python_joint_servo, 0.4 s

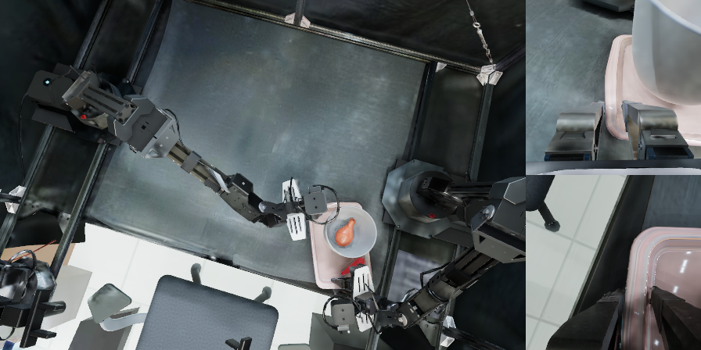R joints 81 9 41 -50 45 93, -289 -298 19, -1 54 -84, 90 37 23, 14. L joints -18 52 -30 52 39 -79, -107 -204 23, 29 -70 -65, -91 -42 4, 18. Camera -234 -83 960, 18 5 -98, 28 -96 0
right.servo_j([1.411, 0.165, 0.712, -0.867, 0.782, 1.621])
right.gripper.move(0.014)
left.servo_j([-0.307, 0.903, -0.520, 0.909, 0.687, -1.372])
left.gripper.move(0.018)

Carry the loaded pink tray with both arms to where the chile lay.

right.servo_j([1.414, 0.177, 0.727, -0.889, 0.762, 1.645])
right.gripper.move(0.000)
left.servo_j([-0.306, 0.910, -0.518, 0.938, 0.680, -1.378])
left.gripper.move(0.000)
